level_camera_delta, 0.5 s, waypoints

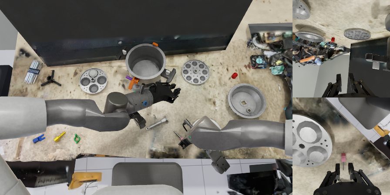R 147 802 122, -7 99 8, -72 1 -69, 19. L 100 671 277, 72 53 45, -63 24 73, 18. Camera 849, 0 94 34, 100 0 0

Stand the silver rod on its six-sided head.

R500500500500500500499 L445634414499530550499
